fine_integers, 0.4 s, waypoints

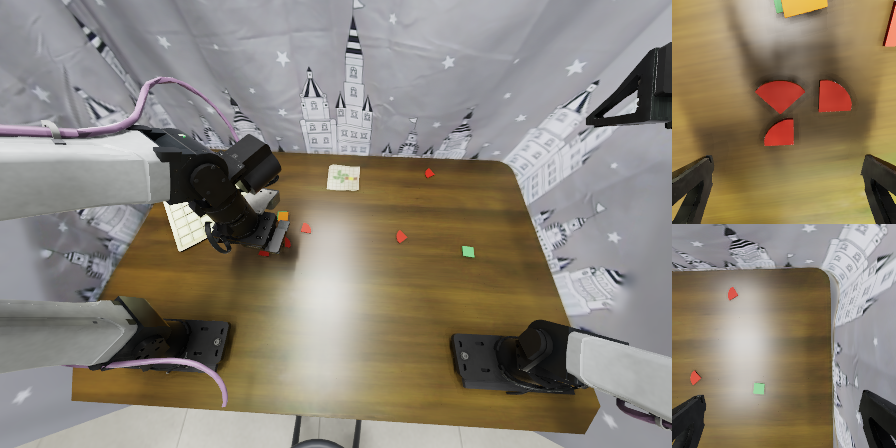R 277 -358 299, 46 0 -89, -2 -100 -1, 90. L 192 176 52, -1 -2 -100, -16 -99 2, 90. Camera 30 -3 480, 45 4 -89, 5 -100 -2
27669,-35847,29940,-30460,308,-7362,8960,19197,17619,5203,31126,-2529,-70,8960

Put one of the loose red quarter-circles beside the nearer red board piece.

27669,-35847,29941,-30460,308,-7362,8960,18959,17933,4893,31388,-2091,-136,8960
